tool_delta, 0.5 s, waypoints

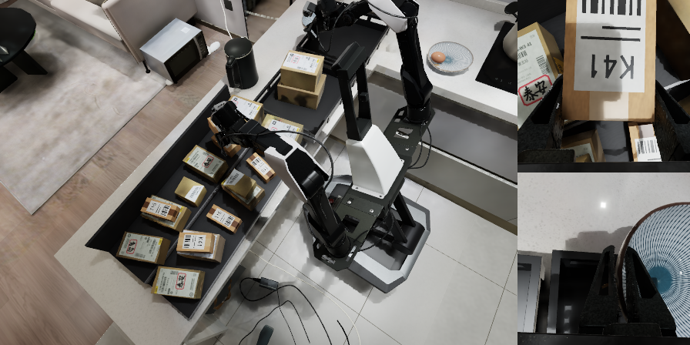R 133 793 1077, -55 58 59, 56 -27 79, 7. L -192 737 498, -46 73 50, 83 14 54, 56. Camera 929, -10 90 42, 99 11 0

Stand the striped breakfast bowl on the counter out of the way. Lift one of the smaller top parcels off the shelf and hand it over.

R548450573498500507493 L544615469465518561459
